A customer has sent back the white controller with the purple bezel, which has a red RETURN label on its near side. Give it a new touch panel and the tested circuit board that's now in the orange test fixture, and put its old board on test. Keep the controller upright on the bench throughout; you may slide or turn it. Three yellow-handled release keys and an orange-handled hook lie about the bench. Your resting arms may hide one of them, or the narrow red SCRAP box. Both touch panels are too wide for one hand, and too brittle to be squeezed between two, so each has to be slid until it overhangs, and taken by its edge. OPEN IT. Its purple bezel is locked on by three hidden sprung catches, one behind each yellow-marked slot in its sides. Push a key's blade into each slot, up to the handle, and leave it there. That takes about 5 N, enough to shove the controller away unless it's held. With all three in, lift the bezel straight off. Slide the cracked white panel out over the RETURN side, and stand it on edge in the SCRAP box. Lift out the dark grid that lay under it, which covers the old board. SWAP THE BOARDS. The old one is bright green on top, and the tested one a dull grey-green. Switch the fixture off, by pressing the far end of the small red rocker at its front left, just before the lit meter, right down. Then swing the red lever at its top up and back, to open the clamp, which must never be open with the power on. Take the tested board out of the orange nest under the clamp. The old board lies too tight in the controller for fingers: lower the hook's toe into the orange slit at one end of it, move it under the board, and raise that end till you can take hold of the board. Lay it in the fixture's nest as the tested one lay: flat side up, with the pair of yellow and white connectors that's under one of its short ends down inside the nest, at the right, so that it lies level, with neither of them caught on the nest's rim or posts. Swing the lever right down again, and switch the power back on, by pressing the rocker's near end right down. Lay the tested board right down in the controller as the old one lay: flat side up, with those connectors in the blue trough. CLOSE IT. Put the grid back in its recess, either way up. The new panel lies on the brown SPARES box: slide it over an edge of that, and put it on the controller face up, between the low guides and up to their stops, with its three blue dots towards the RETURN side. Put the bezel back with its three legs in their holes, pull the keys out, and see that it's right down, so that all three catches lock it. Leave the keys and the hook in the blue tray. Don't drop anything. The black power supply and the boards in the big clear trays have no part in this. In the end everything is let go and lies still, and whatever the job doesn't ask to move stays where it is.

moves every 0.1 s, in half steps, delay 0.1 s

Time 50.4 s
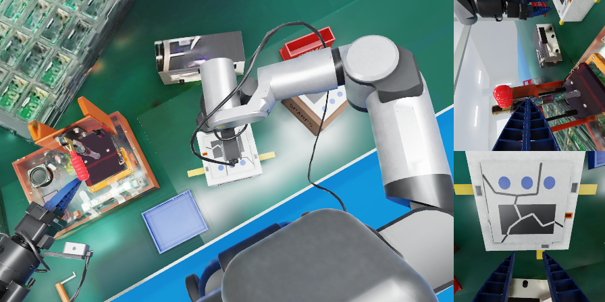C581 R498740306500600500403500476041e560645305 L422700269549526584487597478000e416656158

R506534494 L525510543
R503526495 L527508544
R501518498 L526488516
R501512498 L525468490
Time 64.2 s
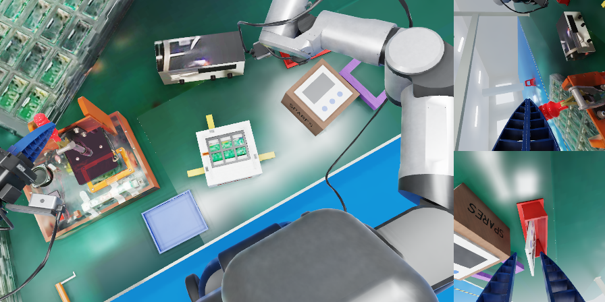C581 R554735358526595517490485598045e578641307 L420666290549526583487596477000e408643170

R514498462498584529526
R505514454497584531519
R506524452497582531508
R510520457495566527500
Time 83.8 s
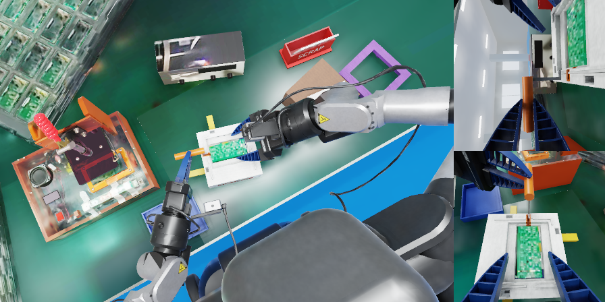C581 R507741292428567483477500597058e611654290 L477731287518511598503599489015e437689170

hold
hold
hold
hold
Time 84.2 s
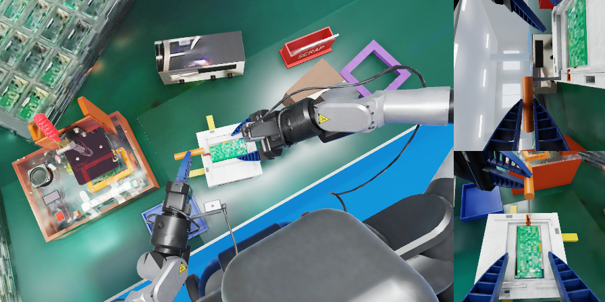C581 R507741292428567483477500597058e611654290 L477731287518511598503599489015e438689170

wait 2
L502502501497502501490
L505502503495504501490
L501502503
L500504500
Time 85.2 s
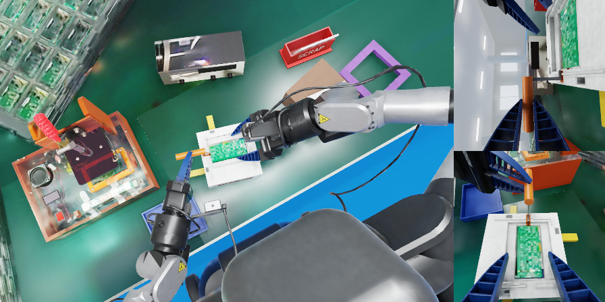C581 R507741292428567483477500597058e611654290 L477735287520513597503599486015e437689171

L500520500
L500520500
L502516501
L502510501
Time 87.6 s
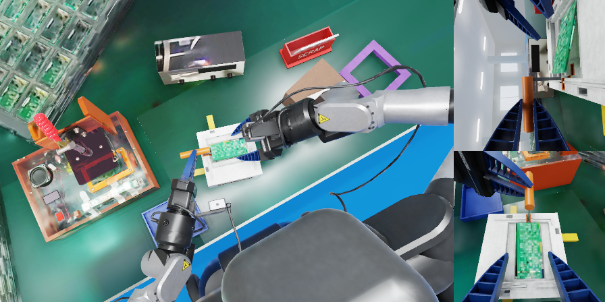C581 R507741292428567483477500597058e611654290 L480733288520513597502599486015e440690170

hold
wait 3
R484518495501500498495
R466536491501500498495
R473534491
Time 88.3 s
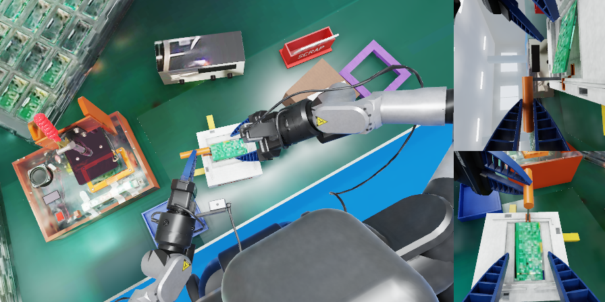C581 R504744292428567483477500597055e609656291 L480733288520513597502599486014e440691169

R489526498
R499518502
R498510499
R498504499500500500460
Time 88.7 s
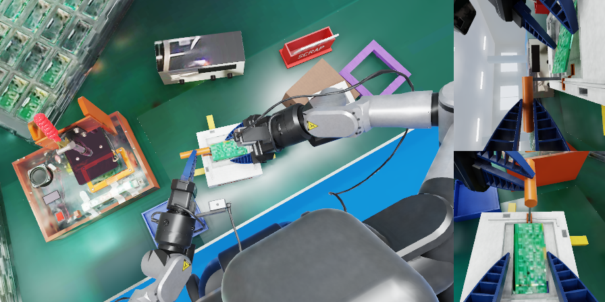C581 R503748291428567483477500597054e606659291 L480733288520513597502599486014e440691169

R497502501500500500460
R500502500501500498460
R500502500501500498460
R500502500502498501460
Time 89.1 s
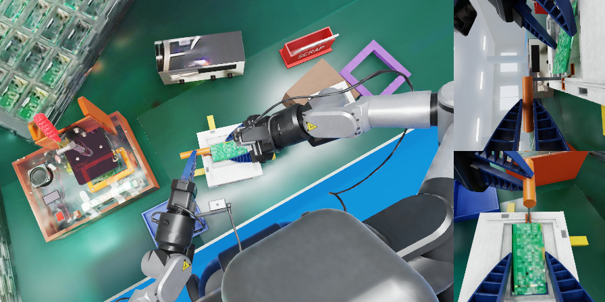C581 R503748291428568483477500597048e606659291 L480733288520513597502599486014e440691169

hold
hold
hold
hold
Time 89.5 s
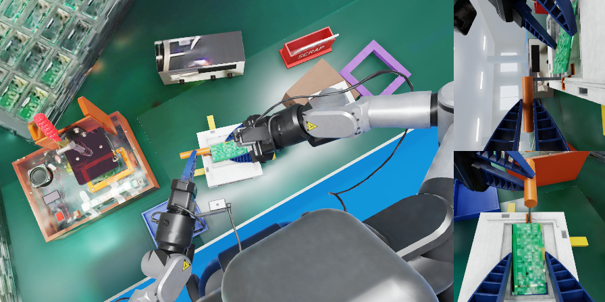C581 R503748291428567483477499597048e606659291 L480733288520513597503599486014e440691169

R500498500
R500496500
R500486500
R500476500
R500466500
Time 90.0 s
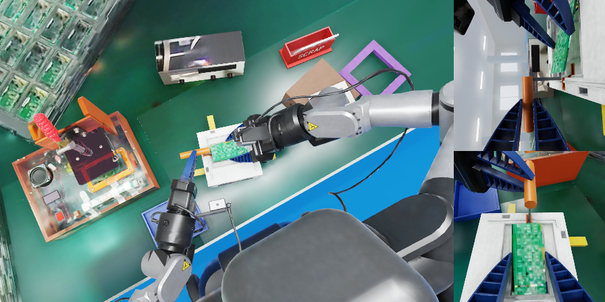C581 R503746291428568483477500597048e606657292 L480733288520513597503599486014e440691169

R498460499
R502458501504498490490
R508462502506500478490
R540470508508498484490
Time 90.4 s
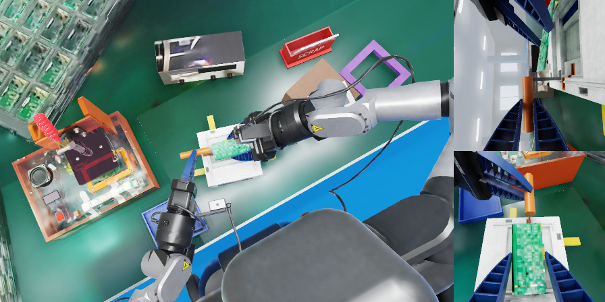C581 R505739292434574485479501598048e608649294 L480733288520513597503599486014e440691169

R574480510506496490490
R597494514503500488490
R594494511502500489490e550456472
R595494513502500489490e547456470
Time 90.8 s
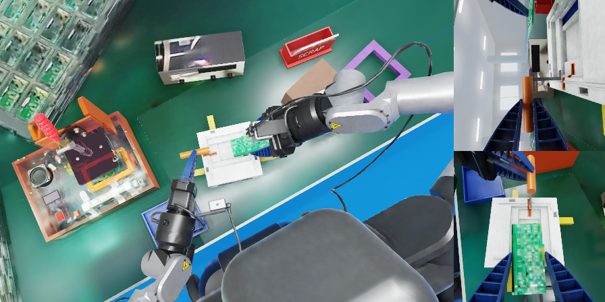C581 R521736294440579486476499597048e614638292 L480733288520513597502599486014e440691169

R594492515502502489490
R569492514502502492490
R543494510
R517496503
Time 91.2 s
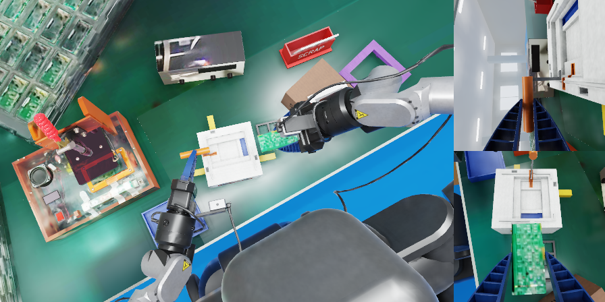C581 R536735296444582487476500597048e620631288 L480733288520513597502599486014e440691169

R505500503
hold
hold
L500486500
L500472500
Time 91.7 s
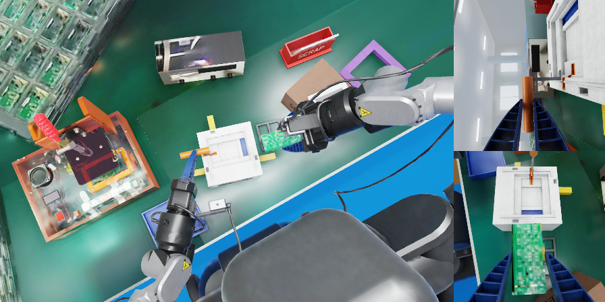C581 R537735297445582487477500597048e621630287 L481732288520513597502599486014e441690168

L482470461500482465490
L465472423502464431490
L445490413495458424490
L427494425487454426490
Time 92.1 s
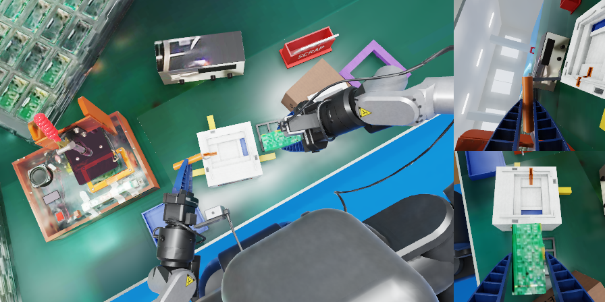C581 R537735297444582487477500597048e621630287 L474725277503508600543590492015e444687157

L418504427480450429490e555472407
L423514423476448432490e565468409
L438530413469446432490
L456540410465446434490
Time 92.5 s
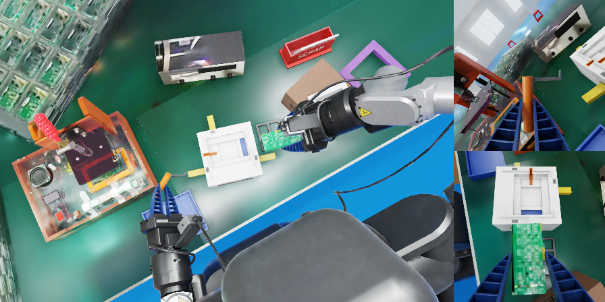C581 R537735297444582487477500597048e621630287 L458728261475531592583556503015e452682142

L480554410463448438490
L495564412460452438490
L503580427458454439490
L504590439454456441490
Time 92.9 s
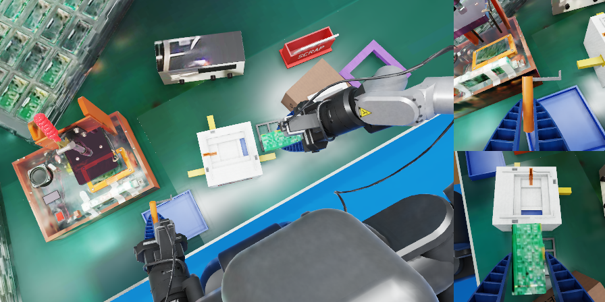C581 R536735297444582487477499597048e621630287 L455743243469570564595517527015e456681139

L502586471459464449490
L493582493462470455490
L489570503479484478490
L488554509497496498490
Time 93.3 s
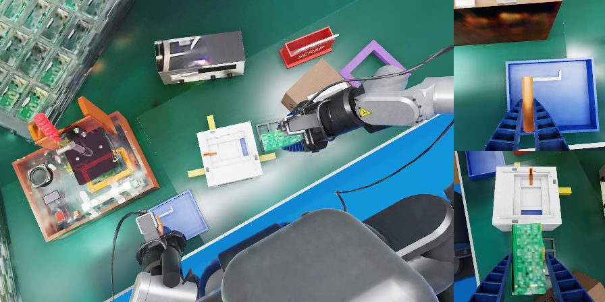C581 R536735297444582487477499597048e621630287 L455760239483591538589498545015e454687148

L499538497
L501518498
L500506500
hold
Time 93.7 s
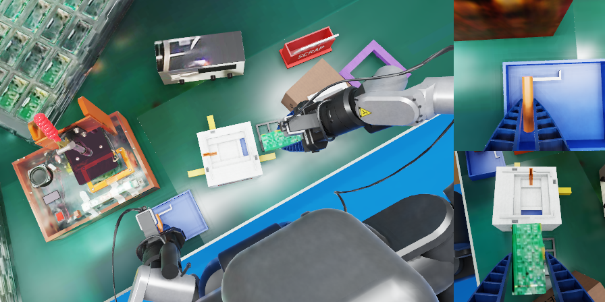C581 R536735297444582487477499597048e621630287 L455765239483591538589498545015e454689150

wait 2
L499502497500500500514
L499500497500500500512
L499500497498500499509
hold
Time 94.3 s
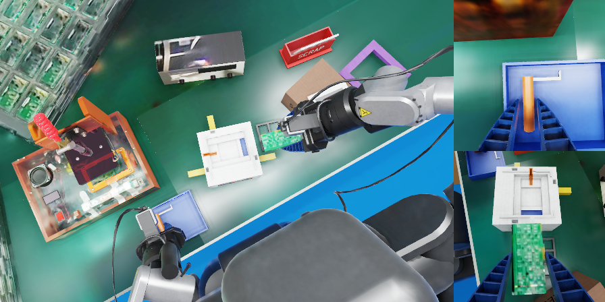C581 R536735297444582487477499597048e621630287 L456765239483591538589498545025e454689150

L500474500
L500450500
L462428509513500487506
L423414514522502471506
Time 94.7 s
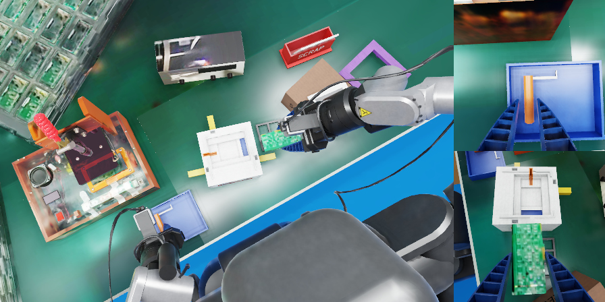C581 R536735297444582487477499597048e621630287 L454757240489591541589491545028e448683148

L403398509515494472509
L412390505506488475507
L420386508498480476510
L421388506490472475507
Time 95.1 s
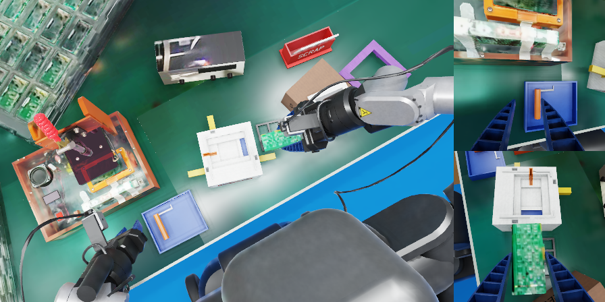C581 R536735297444582487477499597048e621630287 L437735241505589545580469552040e429664146

L420390512483464473509e429412539
L416396514479456473506e436420550
L415414521474446470509
L417432529470438468507
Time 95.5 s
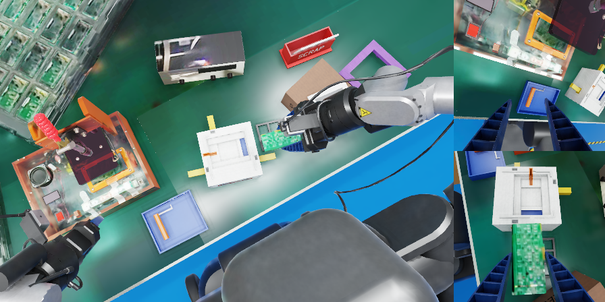C581 R536735297444582487477499597048e621630287 L422715242514593533549465580051e416650156

L430472542468434464506
L442504553470430461500
L466544564475434461500
L480568575479440461500
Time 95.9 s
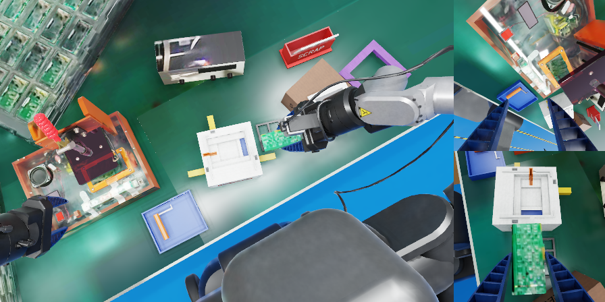C581 R536735297444582487477499597048e621630287 L409715252526594522493479598056e411652176

L500588577481448462500
L510596579483454466500
L516584566489466472500
L514566553492476479500
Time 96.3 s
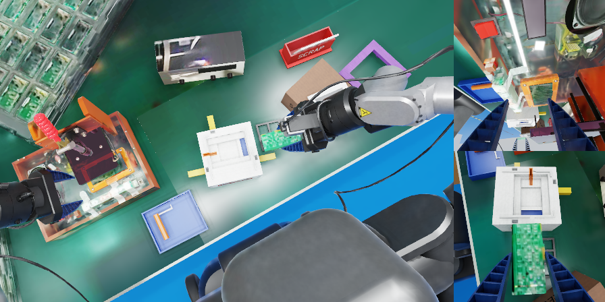C581 R536735297444582487477499597048e621630287 L410734267542588523458497591056e414662195

L508534529496488491500
L505508510
hold
hold
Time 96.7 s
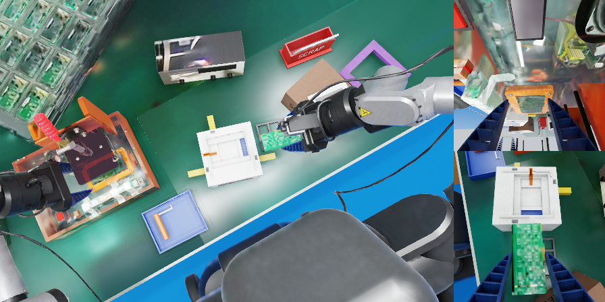C581 R536735297444582487477499597048e621630287 L411738271544587523453500588056e417665203

hold
L507510507
L517516518
L516516512
L504514505
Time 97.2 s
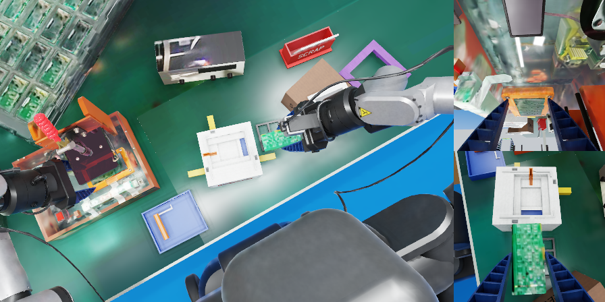C581 R536735297444582487477499597048e621630287 L413741273544587523453500588056e418666204

L500512500
L502506501
L502506501498500499460
L502506501498500499460
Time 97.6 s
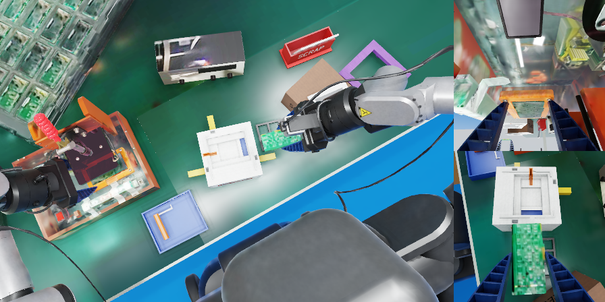C581 R536735297444582487477499597048e621630287 L413742273545586524453500588045e418666205

L501506498500500500460
L502506497500500500460
L502506497500500500460
L502506497
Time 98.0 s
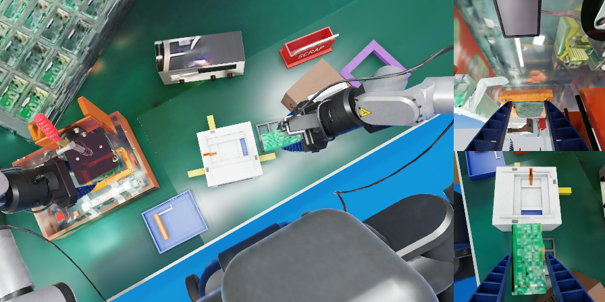C581 R536735297444582487477499597048e621630287 L413742273545586524453500588045e418666206

L502506497
L502506497
L502506497
L502506497
L502506497
L502506497
L502506497
L502504497
L502500497
L502494497
L502490497
